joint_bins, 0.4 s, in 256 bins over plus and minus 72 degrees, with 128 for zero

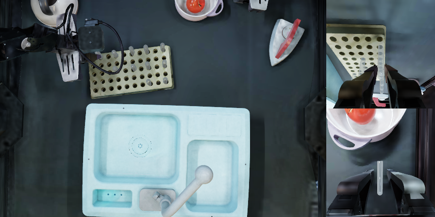R joints -61 22 17 26 42 -77, 348 -194 20, 2 34 -94, 100 -2 1, 24. L joints 38 -7 48 -33 26 58, 171 169 79, 7 -49 -87, 99 12 1, 8. Camera 3 1 875, 4 0 -100, 1 -100 0

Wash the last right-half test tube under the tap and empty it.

128 128 129 129 127 127 0 128 128 129 125 126 131 0
